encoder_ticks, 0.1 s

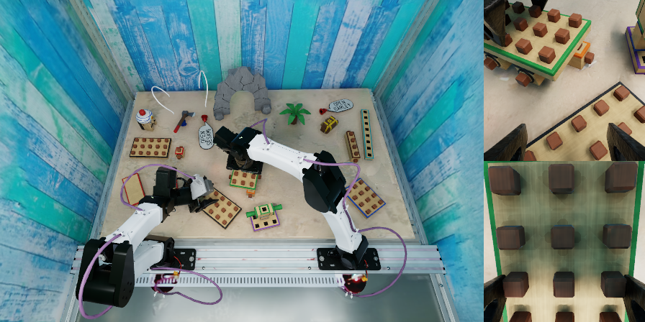R joints 52 126 109 -66 14 63, 312 31 83, 26 -5 -97, -20 -98 0, 77. L joints -8 60 18 -8 48 48, 210 149 78, 32 -79 -52, -94 -32 -9, 59. Camera -152 25 943, 49 2 -87, 0 -100 -2
2644,3478,3294,1292,2206,2764,77,1958,2728,2251,1957,2592,2594,59

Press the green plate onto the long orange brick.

2646,3481,3288,1297,2210,2771,36,1958,2728,2251,1957,2592,2594,60
